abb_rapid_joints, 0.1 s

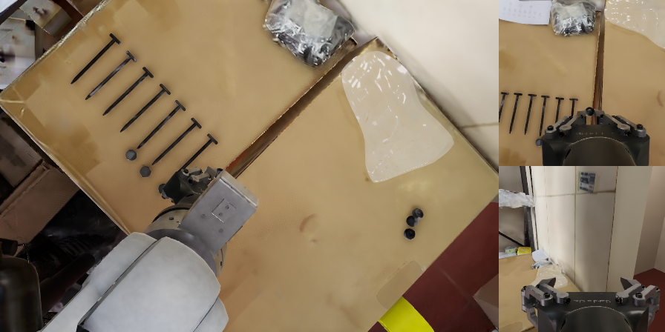R joints -104 59 70 135 42 -33 -22, 420 -334 205, 93 27 -25, 27 -96 0, 102. L joints 128 56 -72 -95 -125 41 -8, 550 108 90, 26 -22 -94, -63 -78 1, 14. Camera 596 150 729, -5 -12 -99, 1 -99 12
T_ROB_R: MoveAbsJ [-104.4,58.6,70.5,134.6,42.2,-33.3,-22.3], vmax, fine, tool0;
T_ROB_R: g_MoveTo 101.8;
T_ROB_L: MoveAbsJ [127.7,56.2,-71.9,-94.6,-124.9,41.2,-7.8], vmax, fine, tool0;
T_ROB_L: g_MoveTo 13.9;

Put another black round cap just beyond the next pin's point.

T_ROB_L: MoveAbsJ [125.6,53.0,-65.4,-90.2,-112.5,40.8,6.6], vmax, fine, tool0;
T_ROB_L: g_MoveTo 0.0;
